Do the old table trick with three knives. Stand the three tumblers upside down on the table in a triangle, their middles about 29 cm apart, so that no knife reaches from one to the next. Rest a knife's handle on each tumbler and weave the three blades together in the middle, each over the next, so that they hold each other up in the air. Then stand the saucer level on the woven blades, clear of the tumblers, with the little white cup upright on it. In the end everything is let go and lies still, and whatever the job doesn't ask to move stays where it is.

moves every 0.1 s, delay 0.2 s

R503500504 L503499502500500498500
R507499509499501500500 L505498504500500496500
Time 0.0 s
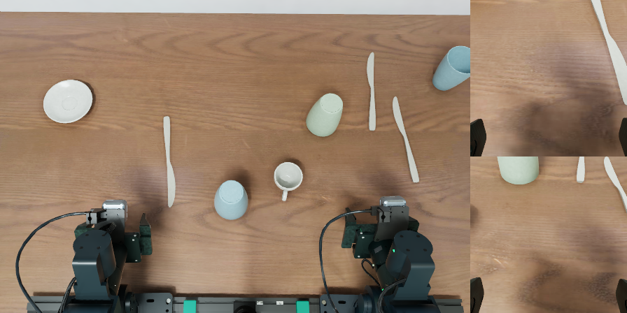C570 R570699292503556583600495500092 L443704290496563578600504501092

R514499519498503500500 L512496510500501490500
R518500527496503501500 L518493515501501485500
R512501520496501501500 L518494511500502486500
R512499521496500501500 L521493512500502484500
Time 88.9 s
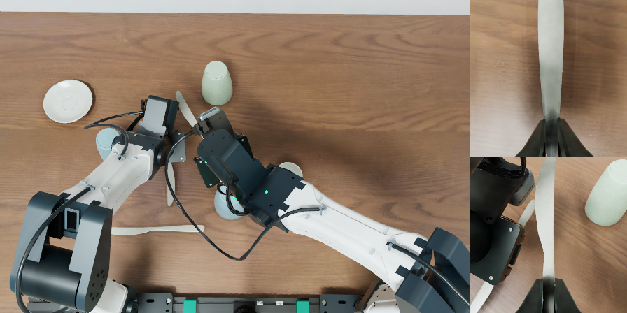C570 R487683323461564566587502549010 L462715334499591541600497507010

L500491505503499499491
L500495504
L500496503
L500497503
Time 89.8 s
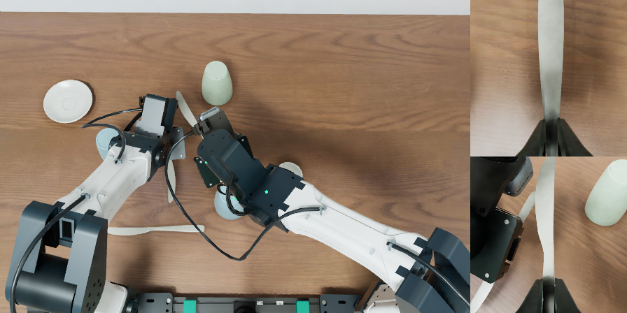C570 R487683323461564566587502549010 L463711335500589545600496508010

hold
hold
hold
hold
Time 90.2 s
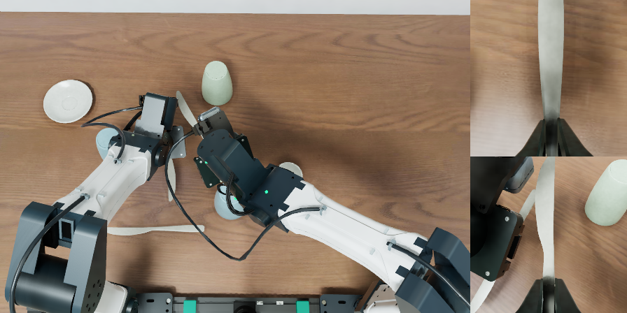C570 R487683323461564566587502549010 L463710335501589545600495508010

L497498500499498500491
L495495500499496500491
L489488500498491499491
L483482500497486499491
L478475502497480499491
L473472504498476498491
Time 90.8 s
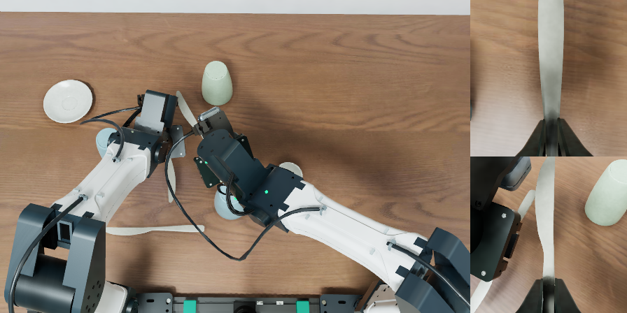C570 R487683323461564566587502549010 L462708334499591541599495511010

L472472504498474498491
L472473503497473498491
L474475503497472498491
L476478504496472498491
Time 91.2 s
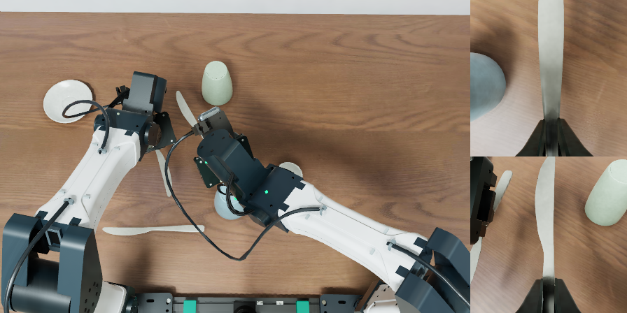C570 R487683323461564566587502549010 L455698333492594534593495536010

L479484504495472497491
L482490505494472497491
L485496504492472497491
L487497503492472496491
